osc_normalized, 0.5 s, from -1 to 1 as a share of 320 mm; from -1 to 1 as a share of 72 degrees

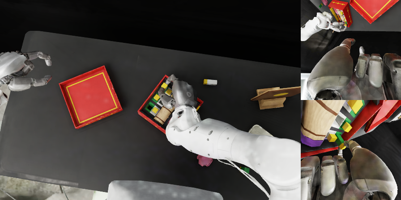R 496 38 89, 29 52 -80, -86 51 1, 15, tips -46 -83 193, -43 -106 194, -26 -77 96, -8 -80 90, 10 -87 79. L 433 391 270, 19 -62 -76, 96 29 0, 30, tips -48 76 194, -46 114 194, -25 79 99, -6 81 93, 14 87 84. Camera 257 46 1030, 19 3 -98, 18 -98 0

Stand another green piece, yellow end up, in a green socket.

[0.000, 0.000, -0.024, 0.000, 0.000, 0.000, 1.00, 0.000, 0.000, 0.000, 0.000, 0.000, 0.000, 0.000, 0.000, 0.000, 0.000, 0.000, 0.000, 0.000, 0.000, 0.000, 0.000, 0.000, 0.000, 0.000, 0.000, 0.000, 0.34, 0.000, 0.000, 0.000, 0.000, 0.000, 0.000, 0.000, 0.000, 0.000, 0.000, 0.000, 0.000, 0.000, 0.000, 0.000]
